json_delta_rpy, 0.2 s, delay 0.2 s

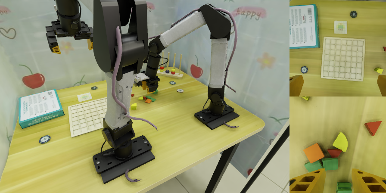R 272 -17 52, 10 16 -98, 98 12 12, 33. L 274 281 312, 47 2 -88, 2 -100 -2, 94. Camera -331 327 474, 73 -40 -56, -48 -88 0

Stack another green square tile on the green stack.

{"right": {"position": {"x": 0.7, "y": -0.1, "z": 0.2}, "rotation": {"roll": 0.0, "pitch": 0.2, "yaw": 0.1}, "grip": 0.34}}
